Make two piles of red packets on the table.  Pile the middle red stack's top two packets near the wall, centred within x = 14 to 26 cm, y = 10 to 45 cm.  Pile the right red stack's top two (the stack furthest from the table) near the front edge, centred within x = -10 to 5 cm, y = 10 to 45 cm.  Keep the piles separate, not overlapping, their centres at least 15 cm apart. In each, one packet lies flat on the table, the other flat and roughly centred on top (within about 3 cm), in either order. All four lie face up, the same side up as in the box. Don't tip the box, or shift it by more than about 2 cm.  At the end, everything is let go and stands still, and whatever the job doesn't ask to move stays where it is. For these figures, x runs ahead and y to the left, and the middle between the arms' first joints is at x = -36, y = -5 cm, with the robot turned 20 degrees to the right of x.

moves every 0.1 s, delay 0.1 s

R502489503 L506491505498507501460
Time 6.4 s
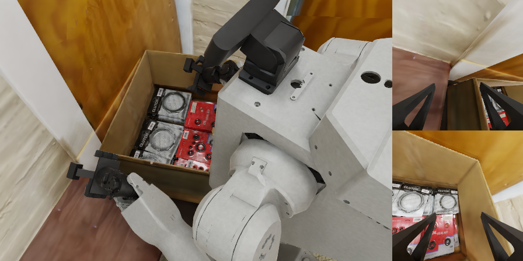C560 R493714437436562545527463589089e595722340 L416711343435561546527461588089e527722254

R505479507 L512481511495515502460
R508469512 L512475514495518504472e458495470
R509463518e484506523 L510474514495517505493e449493465
R506473514e479504510 L509483510495513504500e454490465
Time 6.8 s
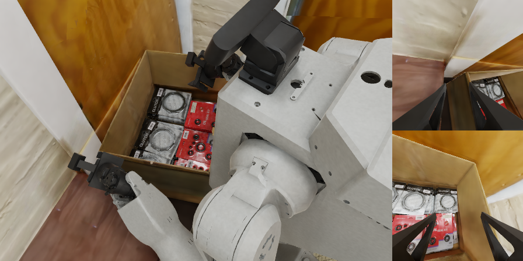C560 R495707439437564544526465590089e595723345 L421706347444562554542465584046e520722250

R506475516 L510485510494514504500e453488467
R507476517 L513485513494516504500
R511481520e481503513 L510488510496512504500
R512482524e475503510 L510490510496512504500e455482474
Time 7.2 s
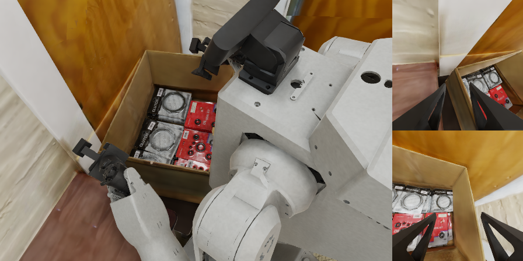C560 R499697445437564544527464589089e590725353 L426702351453565560559472576047e503718239

R510484523 L516493515495514503500e446476472
R508488519 L516494514495514502500e445473472
R514492527e485501514 L512491513495515505500e443473478
R514496528e482501514 L514492515494516505500e443472484
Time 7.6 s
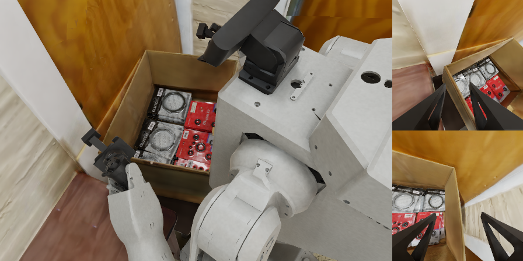C560 R504691454436563545527463589089e584726359 L432701356462567564571477567047e488712232

R512498525 L512495513496513504500
R511497525 L511494513496513504500
R514498527 L512495514495513504500e452472497
R515499526e496500517 L513497513496512502500e452470496
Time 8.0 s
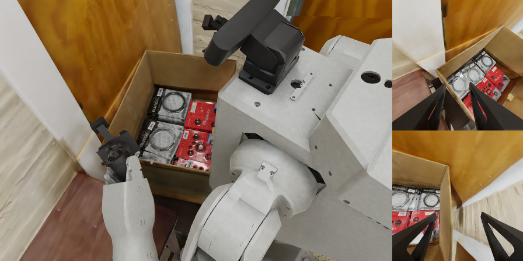C560 R509690463436563544527464589089e580726364 L438700362472570566583483553047e471703228

R513498526e495499518 L508492512496513504500e451468499
R512498527 L510493515495515505500
R511499523 L511494513496512503500
R511499520 L514493516496514503500e456469512
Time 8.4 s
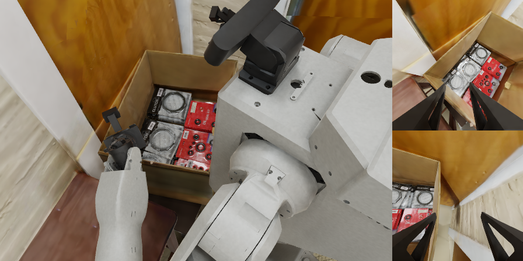C560 R516690473436563545528464589089e580726371 L444699367482573566592488539047e455694229

R507498516 L516493519495517504500e448461517
R505499512 L520494522494521505500e438450523
R503499508 L524493526493524505500e431440532
R500500501 L529493529491528506500e424429542
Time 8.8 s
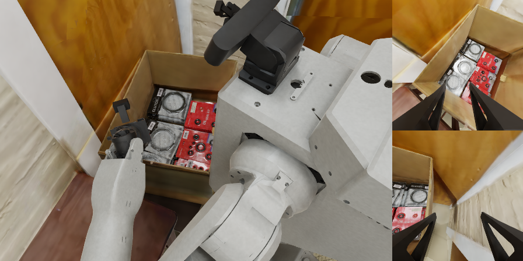C560 R519689479437563546528464589089e580725376 L449699373490575565596491525047e444687234

L533494533489532506500e418417553
L537497536488536507500e414405565
L542499539486540508500e411394577
L546504541484544509500e410385590
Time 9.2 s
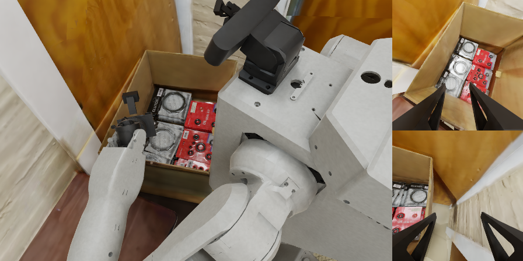C560 R519689479437563545528463589089e580725376 L455698378497577564599493513047e435680240

L550508544482548510500e410374604
L553517546480552512500e412367618
L558525548478555513500e417366632
L550525542479551514500e424369623
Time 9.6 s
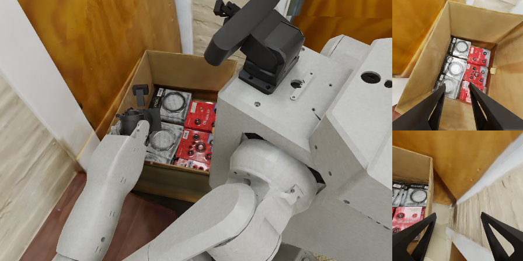C560 R519689479437563545528463589089e580725376 L461698383506578562600493499047e427674248

L543525535480547514500e431372615
L542536533478548516500e438378621
L543546533476549517500e446384628
L541554531475548518500e454390632
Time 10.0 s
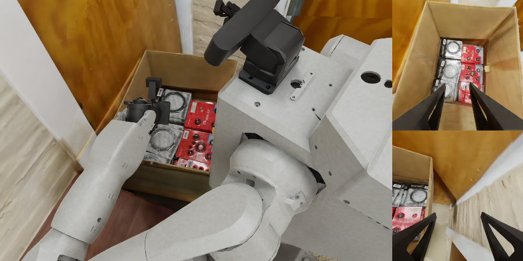C560 R519689479437563545527463589089e580725376 L470699390515580558598494483047e420667259

L539565528476546519500e462403630
L530560522478541518500e469410616
L526567519479538518500e477424611
L522573517480534518500e485438605
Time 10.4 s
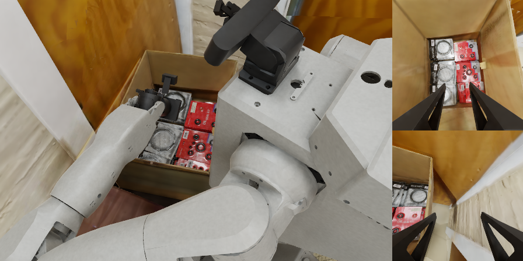C560 R519689479437563545527463589089e580725376 L479705395522585548593495465047e415659274

L515563513483528516500e491449588
L513562511486524514500e498467576
L512557511491519511500e504485561
L512551511495514508500e509503545
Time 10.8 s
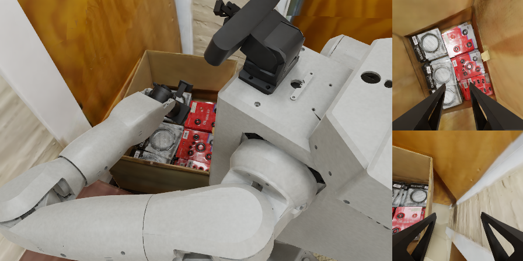C560 R519689479437563545527463589089e580725376 L484722399521593531583499444047e413650294

L511531506497507503500e508511523
L514524503498504500500
L512529502498504500500
L511535507499505502500
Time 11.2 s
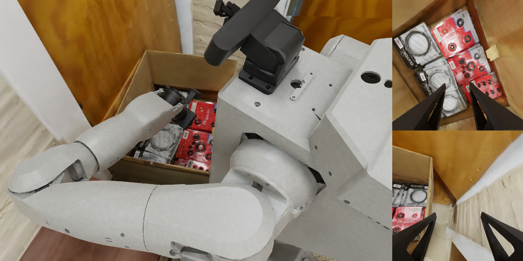C560 R519689479437563545527463589089e580725376 L488736401519595524576501435047e416653305

L512521504499504500500e510522507
L515523501498504500500
L513528500498504500500
L509529504498504502500
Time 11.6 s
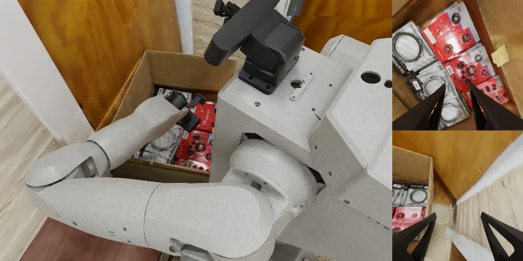C560 R519689479437563545527463589089e580725376 L491747403519596521573501431047e420660310

L513522503498504500500
L512519501499503500500
L509515501499503500500e509518501
L505512500
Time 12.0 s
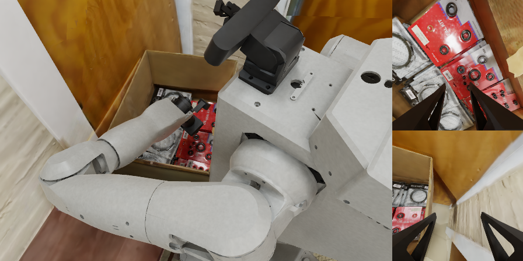C560 R519689479437563545527463589089e580725376 L494755405518597518569501428047e424665314

L505511500499501500500
L505509499
L504507500499502501500e507513498
L504507500e507515496
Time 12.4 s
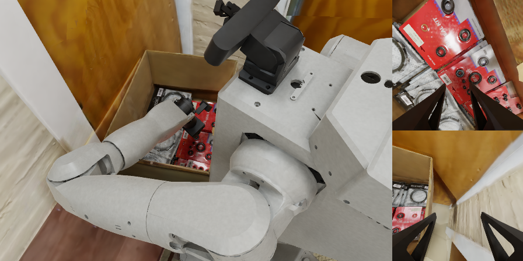C560 R519689479437563545527463589089e580725376 L496759405517597517568501427047e426669314

L506510498
L505510495
L503505497
Le502504497
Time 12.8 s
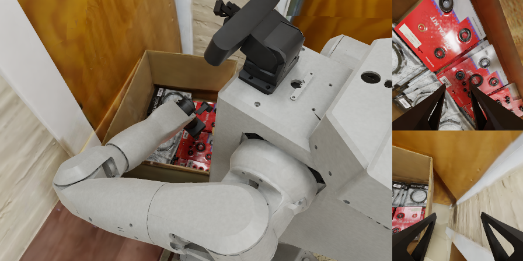C560 R519689479437563545527463589089e580725376 L497761406517597516568500426047e428673314

hold
L501501498
L501501497
L500500498
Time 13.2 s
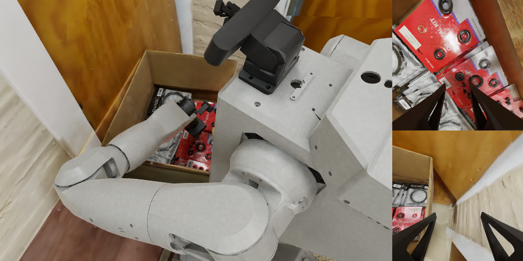C560 R519689479437563545527463589089e580725376 L497761406517597516567501426047e429674314

hold
L499508496498504501500
L499515494495507502500
L498519496495506503500
L501516504497504503500e511512508
L503512504e511516501
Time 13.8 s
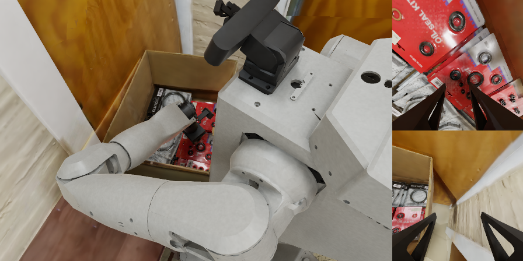C560 R519689479437563545527463589089e580725376 L496768403515598509562497422047e430673316

L506513499
L506511496
L503507499
L501504501e507515491
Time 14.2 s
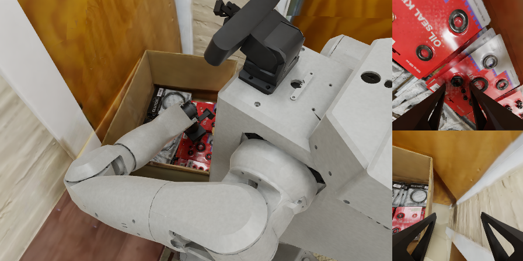C560 R519689479437563545527463589089e580725376 L497772404514599508561497421047e433678317

L502503501e508517490
L504506499
L503509493
L499503498500500500460
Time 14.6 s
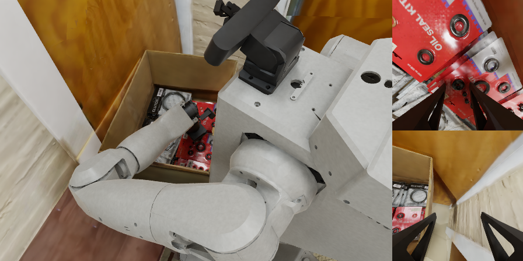C560 R519689479437563545527463589089e580725376 L498772405514599508561498421047e435681315

L500501500500500500460e502504496
L499500500500500500468e502504497
L500501499500500500476
L499501498500500500476
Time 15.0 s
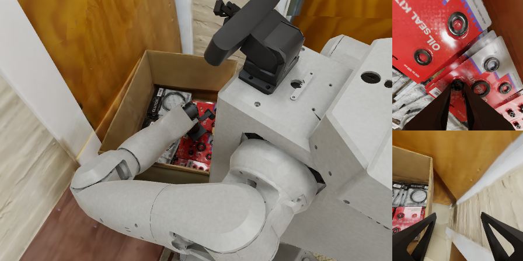C560 R519689479437563545527463589089e580725376 L498773405515599508560498420025e435682315

L499500500500500500476
L499497500
L500494500
L501488499501500499490
L501482502503500499490
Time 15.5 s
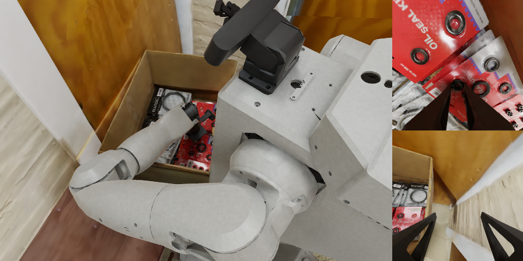C560 R519689479437563545527463589089e580725376 L499772403515599507561496421025e434681315

L500479502
L498478502502500498490
L497484505e494492499
L497493504
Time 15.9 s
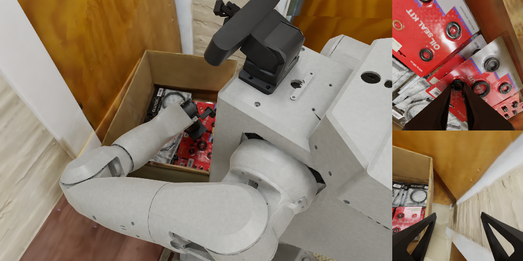C560 R519689479437563545527463589089e580725376 L499765404517598510561497421025e431676315

hold
L503502497
L502501498
hold
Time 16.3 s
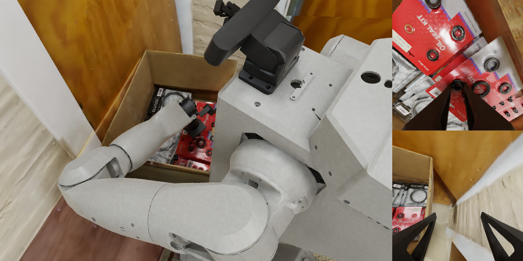C560 R519689479437563545527463589089e580725376 L498764405517598511561498421025e430675314

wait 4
L491494503499500501490
L482487506
L469476511499500503490
L459467516499500505490
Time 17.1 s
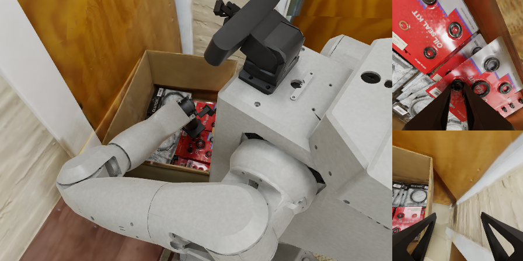C560 R519689479437563545527463589089e580725376 L496762403518598508560495420025e429672315

L461454514500501504490
L468446511500501502490
L478440504500502499490
L483438502501503499490
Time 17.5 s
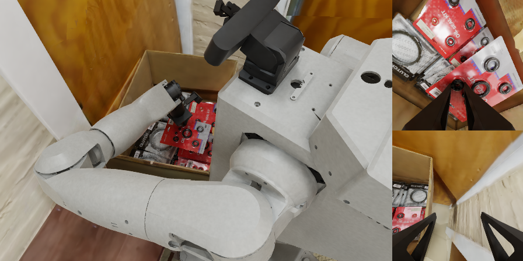C560 R519689479437563545527463589089e580725376 L483745407515599506559496420025e422658316

L486438500502503498490e485467487
L487439500502503498490e487471485
L481441496501503499490
L480446488499503500490
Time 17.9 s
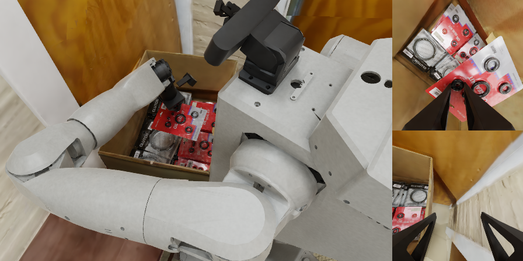C560 R519689479437563545527463589089e580725376 L479721407519598506555494417025e415643312

L472449483500502502490
L467453476500502503490e487467466
L467469472e489482461
L469484473
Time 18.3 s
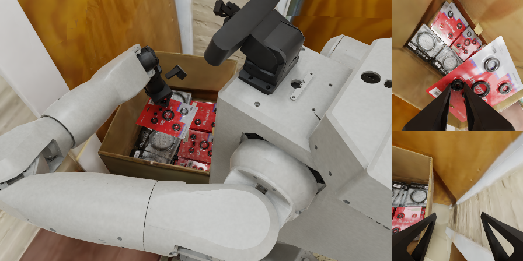C560 R519689479437563545527463589089e580725376 L469702399518598503552493415025e410629303

L474494470
L484495480
L482494482e498509473
L479496479e499513468
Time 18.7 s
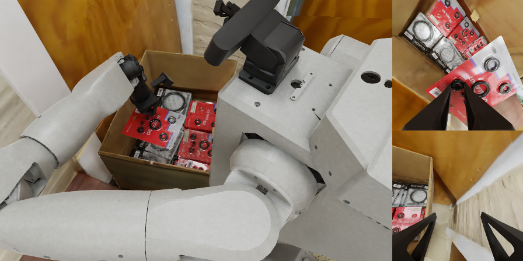C560 R519689479437563545527463589089e580725376 L460700389518598503553493415025e408627289

L477501471
L483506474
L482501479e502511472
L481497478e503514469
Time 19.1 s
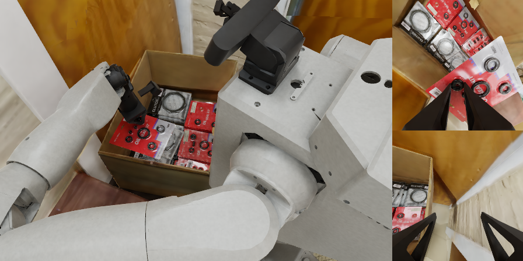C560 R519689479437563545527463589089e580725376 L452699380518598503553493415025e408629276

L478500472
L482506475
L481503478
L481499477e507512471
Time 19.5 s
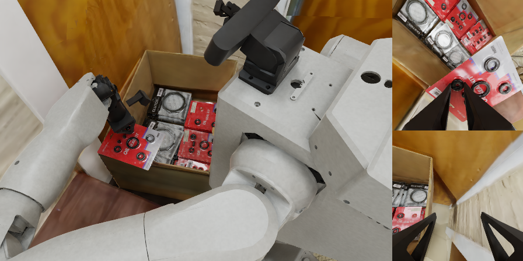C560 R519689479437563545527463589089e580725376 L444700371518598503553493415025e409632264

L478499472e509514465
L481502477
L483507473
L481502474
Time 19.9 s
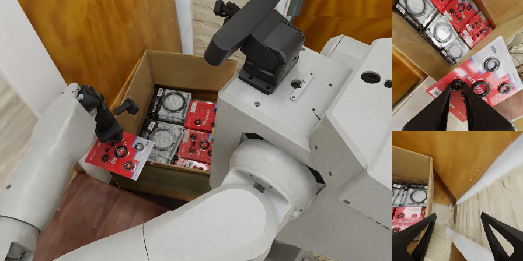C560 R519689479437563545527463589089e580725376 L436699362517598504553494415025e411635253

L477499471e510505469
L480498479e509506477
L482503479
L484506474
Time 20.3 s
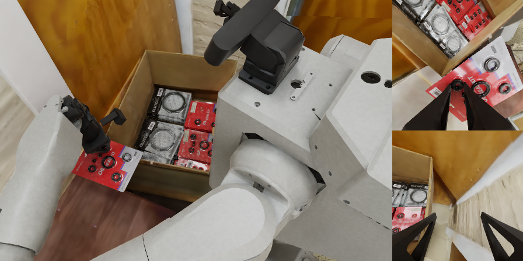C560 R519689479437563545527463589089e580725376 L428698354517598505553495415025e415635243

L478502470
L482500477
L481500478
L480501476
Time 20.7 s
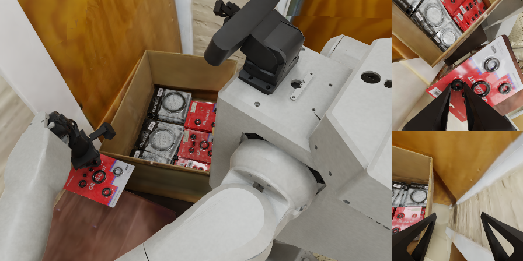C560 R519689479437563545527463589089e580725376 L422700343518598504553493415025e418635234

L476502472
L480502478
L481507479
L482512478
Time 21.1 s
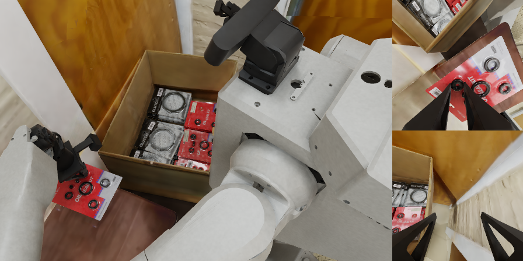C560 R519689479437563545527463589089e580725376 L414700335518598504553494415025e422633226

L479516474
L484512480e508505488
L488518486e506508493
L491529488
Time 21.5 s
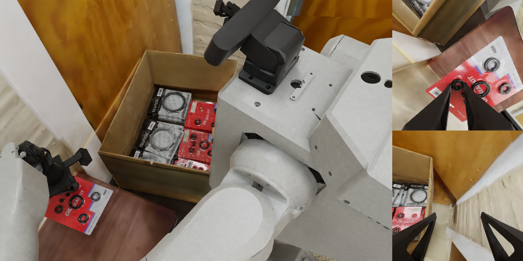C560 R519689479437563545527463589089e580725376 L407705327517598504553494415025e425634221

L493538485
L494525488
L496523495
L496529500
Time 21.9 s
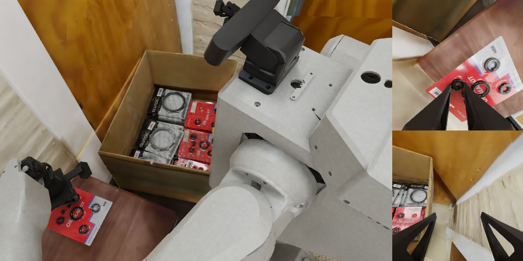C560 R519689479437563545527463589089e580725376 L405717322519598503553492415025e426637220

L496534500
L501527499
L503522501e500513505
L501519503e500513505
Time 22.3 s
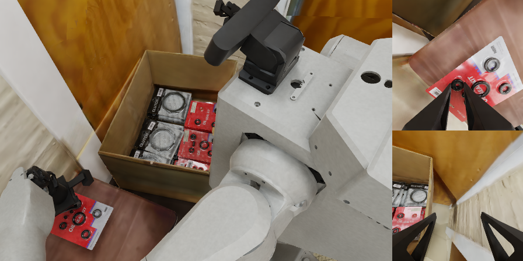C560 R519689479437563545527463589089e580725376 L404727320518598503553493416025e426639221

L500521503
L504521500
L503516500
L500510503
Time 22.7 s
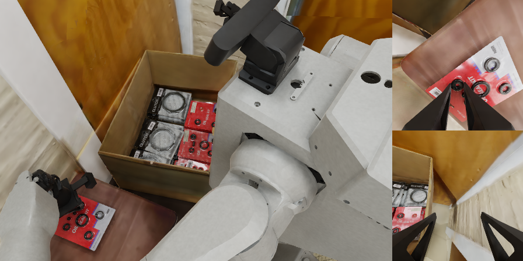C560 R519689479437563545527463589089e580725376 L404734320518598503553493415025e426643222

L499508504
L499507504
L500507503
L500508503
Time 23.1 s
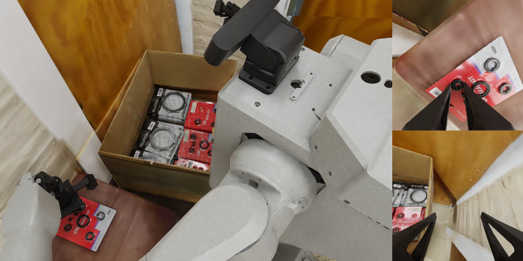C560 R519689479437563545527463589089e580725376 L403737321518598503553493415025e426644223

L500506503
L500502503500501500523
L500499502500501500523
L500499503500501500521
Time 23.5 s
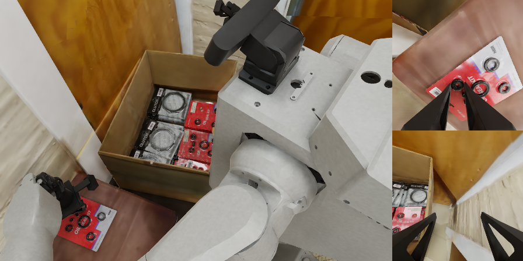C560 R519689479437563545527463589089e580725376 L403738321518598504553493415035e426645224

L500500502500501500505
L500500502
L500500502
L500500502
L500500502
hold
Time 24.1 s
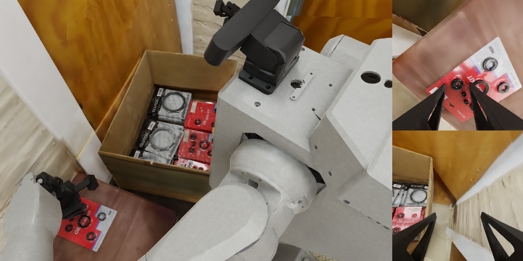C560 R519689479437563545527463589089e580725376 L404738321518598503552493415047e426645224

hold
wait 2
L500491500500498501500
L501483501500495501500
L503469500500492500500
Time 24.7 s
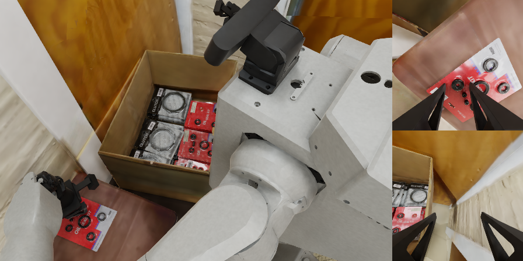C560 R519689479437563545527463589089e580725376 L404737322518598503553493416047e426644224

L501458499501490500500
L502448502501487500500
L507443505501485500500
L516445514501486500500
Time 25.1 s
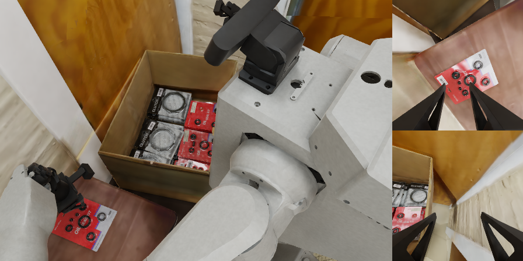C560 R519689479437563545527463589089e580725376 L406721323517598506566493425047e427640220

L523449521501488501500
L526466524501491500500
L527479526501495500500
L526485527501496500500
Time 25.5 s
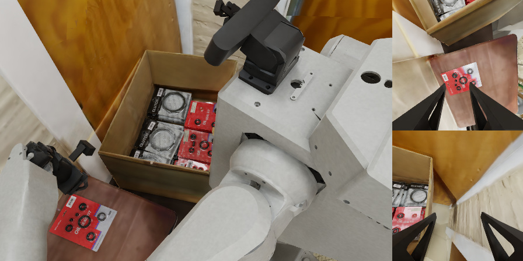C560 R519689479437563545527463589089e580725376 L413703331515598510577495437047e426636220

L519492518e494509511
L520496519e494511514
L523501521499498500500
L530504525
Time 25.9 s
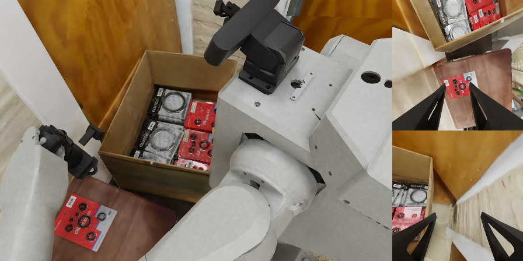C560 R519689479437563545527463589089e580725376 L420699339513598512580496440047e423639225

L524500521
L520499522503500500500
L521500523504498499500
L527502526503499498500
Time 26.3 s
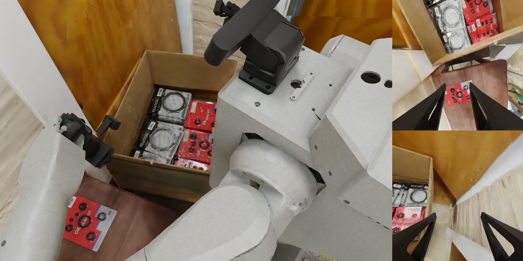C560 R519689479437563545527463589089e580725376 L429699348514598513581497441047e420642233

L522500520
L520495525504499499500e483460523
L522490535508497498500e483466526
L530491541510497497500e484476529
